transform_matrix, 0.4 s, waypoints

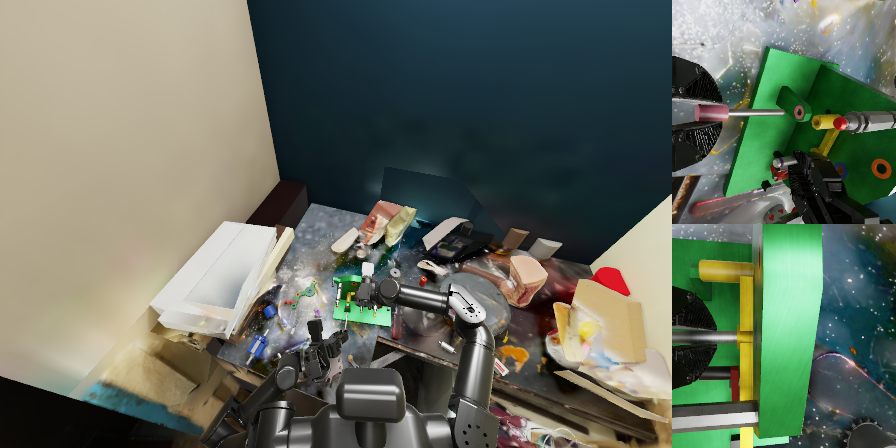R 509 -46 91, 28 -2 -96, -17 -99 -3, 12. L 384 44 69, 66 -46 -60, -14 -85 50, 16. Camera -75 76 1192, 70 -1 -71, -2 -100 0
right matrix: 0.946 -0.169 0.277 0.509 -0.170 -0.985 -0.021 -0.046 0.277 -0.027 -0.961 0.091; gripper: 0.012
left matrix: 0.740 -0.143 0.657 0.384 0.243 -0.855 -0.459 0.044 0.627 0.499 -0.598 0.069; gripper: 0.016

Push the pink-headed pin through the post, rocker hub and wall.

right matrix: 0.944 -0.170 0.283 0.510 -0.170 -0.985 -0.024 -0.046 0.283 -0.026 -0.959 0.087; gripper: 0.000
left matrix: 0.739 -0.143 0.658 0.384 0.244 -0.854 -0.459 0.044 0.628 0.500 -0.597 0.069; gripper: 0.000
